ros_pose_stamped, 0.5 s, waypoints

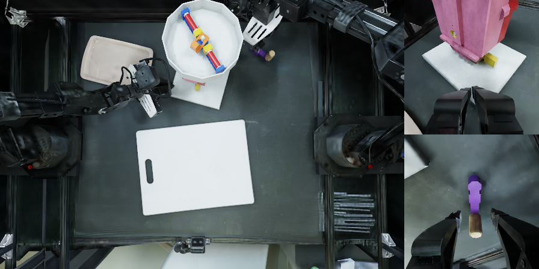R 316 -197 59, -11 -12 -99, 75 -66 -1, 38. L 190 86 48, 37 -73 -58, -89 -45 1, 0. Camera 15 -8 701, 3 -1 -100, 0 -100 1
right_pose: {position: {x: 0.3158, y: -0.1966, z: 0.0592}, orientation: {x: 0.907, y: 0.413, z: -0.076, w: 0.031}}
right_gripper: {position: 0.0377}
left_pose: {position: {x: 0.1895, y: 0.0855, z: 0.0478}, orientation: {x: 0.758, y: -0.464, z: 0.389, w: 0.242}}
left_gripper: {position: 0.0000}

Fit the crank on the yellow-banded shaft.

right_pose: {position: {x: 0.3142, y: -0.1979, z: 0.0178}, orientation: {x: 0.907, y: 0.413, z: -0.073, w: 0.036}}
right_gripper: {position: 0.0382}
left_pose: {position: {x: 0.1895, y: 0.0855, z: 0.0478}, orientation: {x: 0.758, y: -0.464, z: 0.390, w: 0.242}}
